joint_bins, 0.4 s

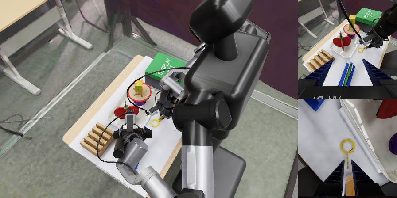R joints -36 -20 68 -102 -26 83 -70, 214 12 34, 10 18 -98, 86 -50 0, 24. L joints 32 57 9 -131 89 45 143, 256 221 212, 44 -63 -64, -82 -57 0, 103. Camera -57 585 1182, 29 -47 -84, -85 -53 0

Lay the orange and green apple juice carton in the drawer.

131 110 120 84 132 143 141 184 128 128 128 128 128 128 128 255
